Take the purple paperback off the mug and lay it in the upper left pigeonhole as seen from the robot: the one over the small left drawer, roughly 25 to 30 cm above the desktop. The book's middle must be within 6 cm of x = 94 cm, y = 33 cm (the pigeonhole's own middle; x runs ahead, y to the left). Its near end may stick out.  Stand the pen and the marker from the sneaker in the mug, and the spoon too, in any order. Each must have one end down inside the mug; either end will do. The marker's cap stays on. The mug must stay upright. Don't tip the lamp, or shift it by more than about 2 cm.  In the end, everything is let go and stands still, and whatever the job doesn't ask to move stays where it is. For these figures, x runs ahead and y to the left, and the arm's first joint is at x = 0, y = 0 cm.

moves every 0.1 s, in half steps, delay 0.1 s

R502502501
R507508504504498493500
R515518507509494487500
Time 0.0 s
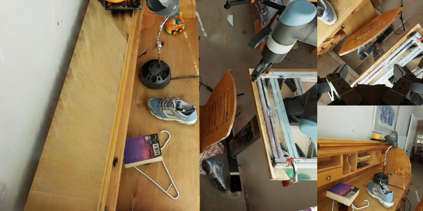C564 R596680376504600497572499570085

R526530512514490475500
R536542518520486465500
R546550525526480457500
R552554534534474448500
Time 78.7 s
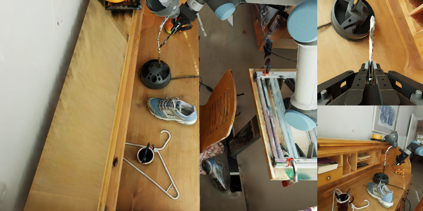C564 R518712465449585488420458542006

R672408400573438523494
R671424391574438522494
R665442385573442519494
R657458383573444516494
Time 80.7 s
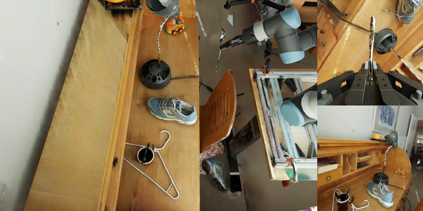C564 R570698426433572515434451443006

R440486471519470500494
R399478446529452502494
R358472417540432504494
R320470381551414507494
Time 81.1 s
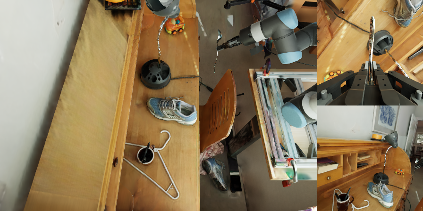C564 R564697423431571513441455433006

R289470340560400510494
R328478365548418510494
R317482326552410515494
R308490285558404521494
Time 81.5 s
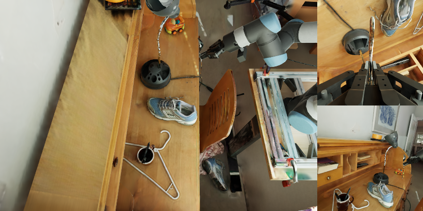C564 R543694407426567501472470409006

R347494317546422518494
R338502269552412522494
R384504322539436518494
R375510271544424524494
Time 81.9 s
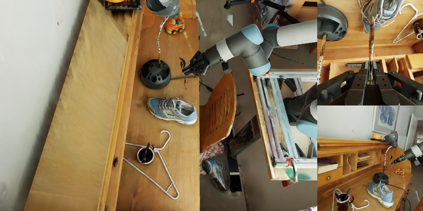C564 R523693384423563488508490401006

R377518220549416532494
R402518265540430526494
R411526223543424530494
R440522292531444522494
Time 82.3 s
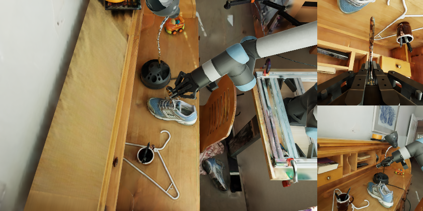C564 R509694356423558474538510408006

R447528258532438528494
R459532240533436531494
R472528289526448526494
R483530284526450526494
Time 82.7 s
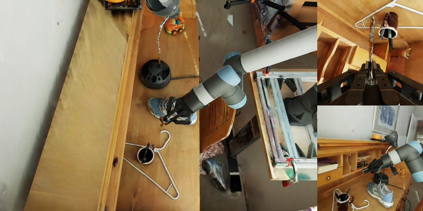C564 R502697328425554462558527424006

R494528308521456523494
R498524341516464520494
R499518387512474515494
R499512428506484509494
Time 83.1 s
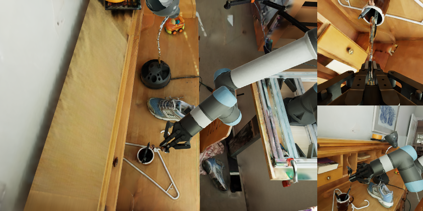C564 R501700306428551453568540439006

R498508458504492505494
R498506477
R497504486
R497504491
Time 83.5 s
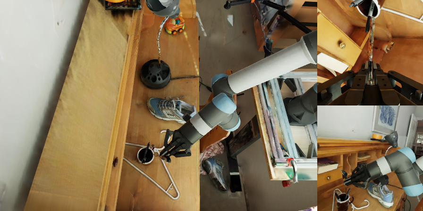C564 R501701300429550450570543443006

R497504493
R499502494
hold
hold
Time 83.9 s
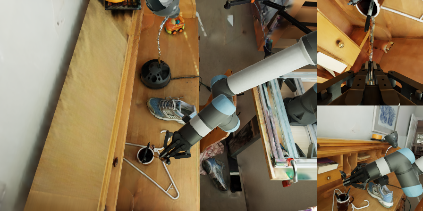C564 R501701298429550450570543443006

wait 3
R494508506
R490518508
R486528510
R482534512
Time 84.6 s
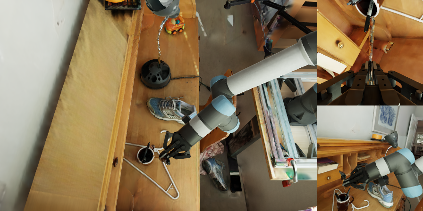C564 R501702298429550450570543443006

R480538513
R479540515
R480540516
R480540516
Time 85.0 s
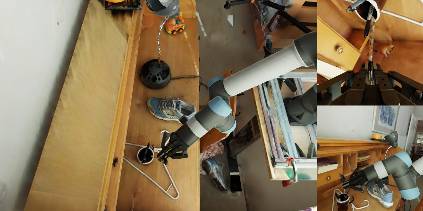C564 R499707299429550450570543443006

R483542515
R485542516
R486544515
R487544516
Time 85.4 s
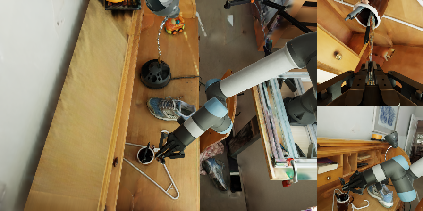C564 R497711301429550450570543443006

R487544516
R487544516
R487544516
R487544516
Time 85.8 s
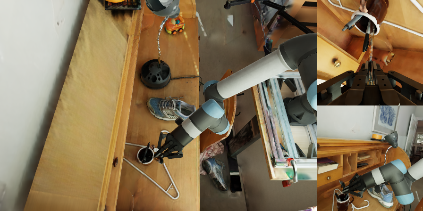C564 R496717302429550450570543443006

R487544516
R487544516
R489544517
R490542515
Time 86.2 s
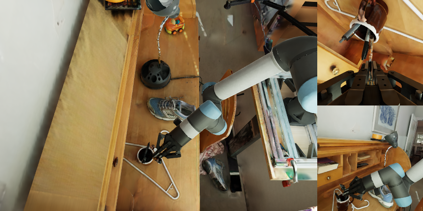C564 R494722303429550450570543443006

R490540515
R490536515
R491532513
R491528513
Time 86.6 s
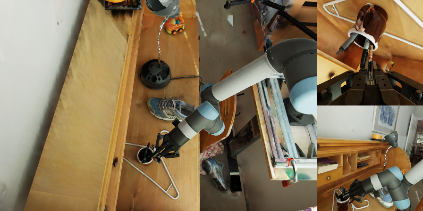C564 R493727305429550450570543443006

R493520510500500500520
R495514508500500500520
R496508507500500500520
R497504505500500500520
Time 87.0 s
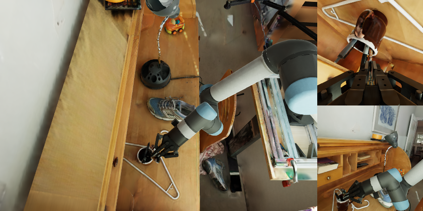C564 R493729305429550450570543443010

R497502505500500500511
R498502503
hold
hold
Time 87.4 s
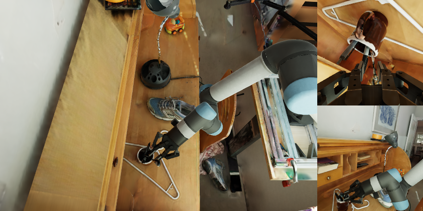C564 R492730306429550450570543443026

hold
hold
hold
hold
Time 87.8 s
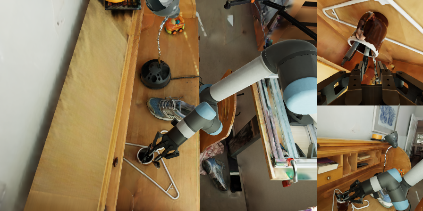C564 R492730306429550450570543443026

R508494505
R515488510
R523484515
R529478519
R530474520
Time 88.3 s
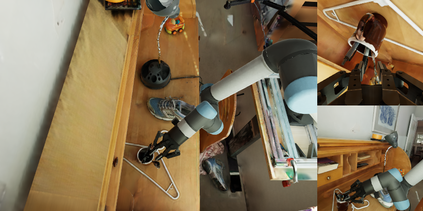C564 R493730307429550450570543443026

R530470520
R530468520
R529466519
R529466519500500500540
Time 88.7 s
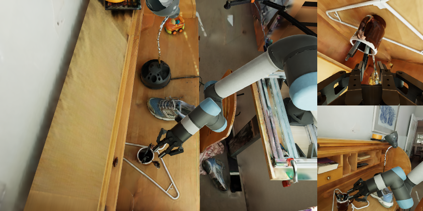C564 R497727309429550450570543443026

R529466519500500500540
R529466519500500500540
R529466519500500500540
R529466519500500500540
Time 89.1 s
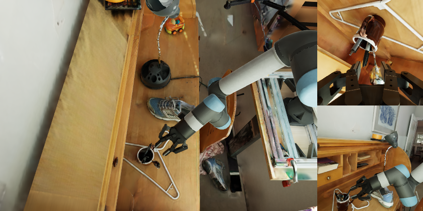C564 R500723312429550450570543443045

R530466520500500500532
R523472515500500500519
R517480511500500500519
R511486505500500500509
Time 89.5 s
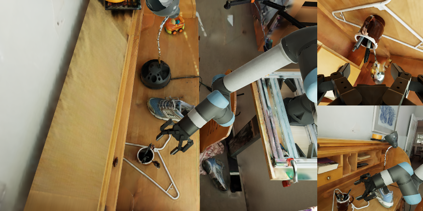C564 R503720314429550450570543443080

R508490503
R504492500
R504494500
R503496499
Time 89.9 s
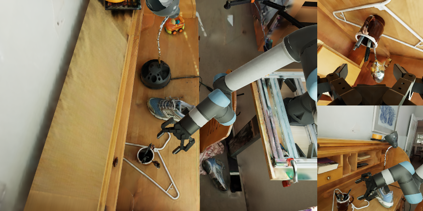C564 R504719314429550450570543443085

hold
hold
hold
hold
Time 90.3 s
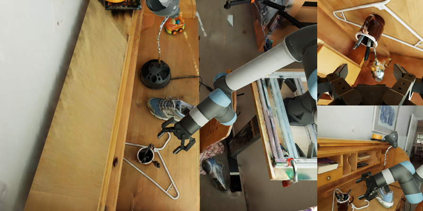C564 R504719314429550450570543443085

hold
hold
hold
hold
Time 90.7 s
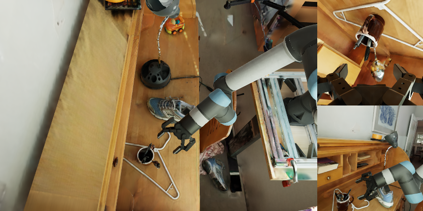C564 R504719314429550450570543443085

hold
hold
hold
hold
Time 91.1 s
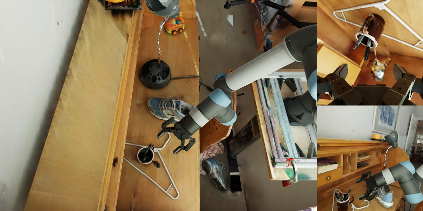C564 R504719314429550450570543443085

hold
hold
hold
hold
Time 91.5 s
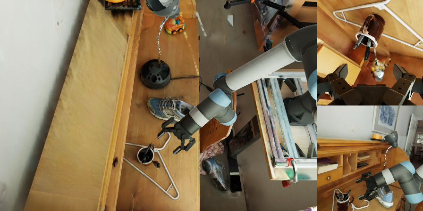C564 R504719314429550450570543443085

done
